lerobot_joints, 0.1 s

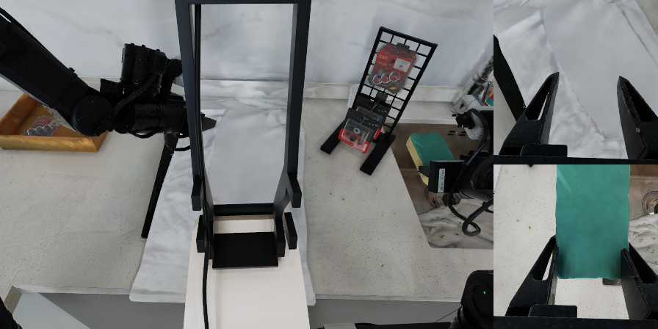R joints -4 45 -8 -15 -1 0, 214 -340 177, 74 -5 -67, -4 -100 3, 46. L joints -39 96 -44 -32 8 7, 367 77 167, 64 -48 -59, -58 -82 4, 50. Camera -110 12 579, 65 -4 -76, -4 -100 2
{"right_j1.pos": -3.7, "right_j2.pos": 44.9, "right_j3.pos": -8.0, "right_j4.pos": -14.8, "right_j5.pos": -0.6, "right_j6.pos": 0.0, "right_grip.pos": 45, "left_j1.pos": -38.7, "left_j2.pos": 96.4, "left_j3.pos": -44.1, "left_j4.pos": -31.8, "left_j5.pos": 8.1, "left_j6.pos": 6.8, "left_grip.pos": 50}

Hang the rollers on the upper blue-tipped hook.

{"right_j1.pos": -3.7, "right_j2.pos": 44.9, "right_j3.pos": -8.0, "right_j4.pos": -14.8, "right_j5.pos": -0.6, "right_j6.pos": 0.0, "right_grip.pos": 1, "left_j1.pos": -24.5, "left_j2.pos": 91.0, "left_j3.pos": -45.6, "left_j4.pos": -20.3, "left_j5.pos": -2.0, "left_j6.pos": 11.2, "left_grip.pos": 50}
